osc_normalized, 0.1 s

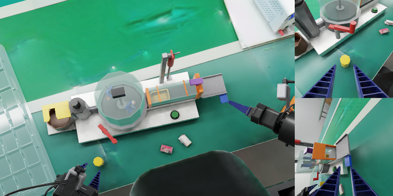R 282 -287 75, 73 53 -42, -11 -53 -84, 24. L 219 162 64, 56 -55 -62, -70 -71 0, 41. Camera 138 21 1119, 22 -7 -97, -29 -96 0

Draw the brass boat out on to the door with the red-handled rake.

[0.029, 0.014, 0.074, 0.048, 0.064, -0.007, 0.27, 0.000, 0.000, 0.000, 0.000, 0.000, 0.000, 0.18]
